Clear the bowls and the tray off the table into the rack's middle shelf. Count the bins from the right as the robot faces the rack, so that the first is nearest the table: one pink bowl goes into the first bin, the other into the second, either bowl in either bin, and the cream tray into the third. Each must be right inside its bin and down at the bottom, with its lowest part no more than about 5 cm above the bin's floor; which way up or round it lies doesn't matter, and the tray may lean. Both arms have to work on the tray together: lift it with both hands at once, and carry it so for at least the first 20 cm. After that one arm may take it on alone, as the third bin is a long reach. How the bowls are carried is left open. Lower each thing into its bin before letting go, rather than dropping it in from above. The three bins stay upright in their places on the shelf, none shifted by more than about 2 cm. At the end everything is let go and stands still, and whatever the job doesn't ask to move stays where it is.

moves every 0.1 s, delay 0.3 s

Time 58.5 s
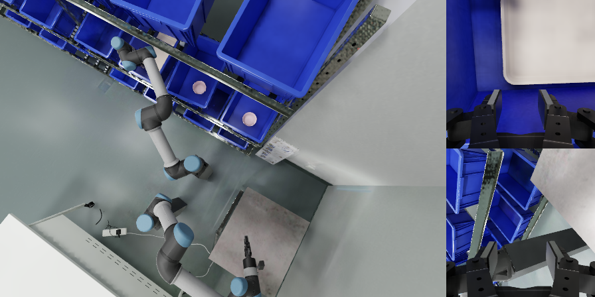C579 R535814169494557582504582443047 L348823487516595525549470582035

hold
hold
L500502500
L500502500
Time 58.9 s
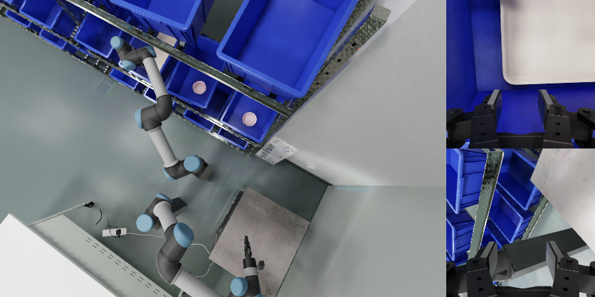C579 R535814169494557582504582443047 L348822487516595525549470582035

L500502500
L500502500
L500502500
L500502500
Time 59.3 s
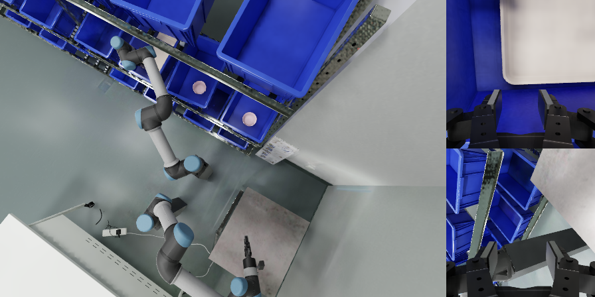C579 R535814169494557582504582443047 L348822487516595525549470582035

L500502500
L500502500
L500502500
L500502500
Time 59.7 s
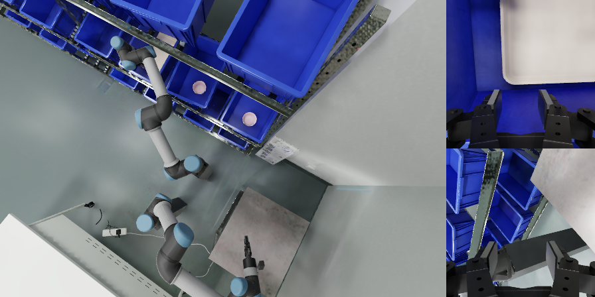C579 R535814169494557582504582443047 L348822487516595525549470582035

L500502500
L500502500
hold
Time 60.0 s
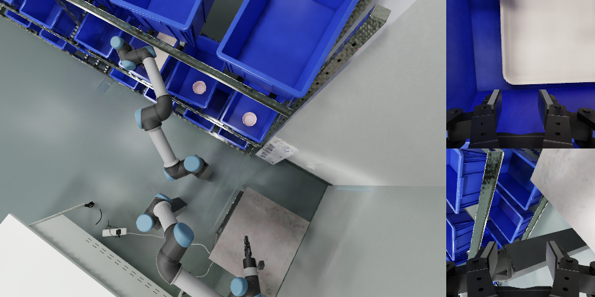C579 R535814169494557582504582443047 L348822487516595525549470582035

done
